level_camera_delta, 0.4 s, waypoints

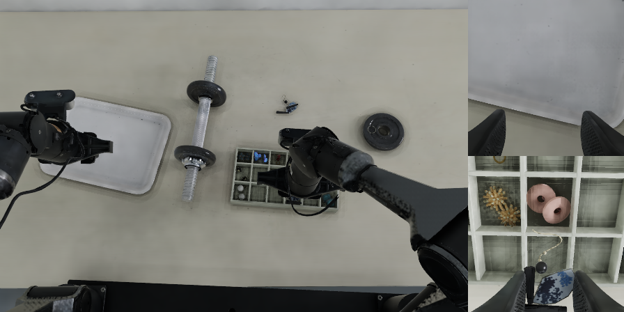R 119 792 226, 1 100 -2, 100 -1 -9, 32. L -301 707 284, 0 96 26, 100 0 -1, 50. Camera 855, -1 93 36, 100 1 0

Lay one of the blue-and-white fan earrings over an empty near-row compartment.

R499522499499502499495 L500500500500500500499
